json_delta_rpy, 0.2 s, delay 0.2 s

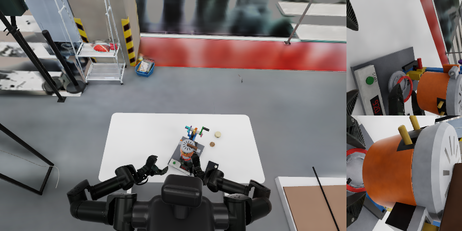R 452 -70 68, 82 30 -49, 35 -94 -1, 76. L 395 90 82, 61 -55 -57, -67 -74 0, 96. Camera -109 45 1399, 56 -1 -83, 2 -100 2

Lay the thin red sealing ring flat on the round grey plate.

{"right": {"position": {"x": 3.6, "y": 1.7, "z": -1.6}, "rotation": {"roll": -0.5, "pitch": -0.3, "yaw": -0.6}, "grip": 0.36}}
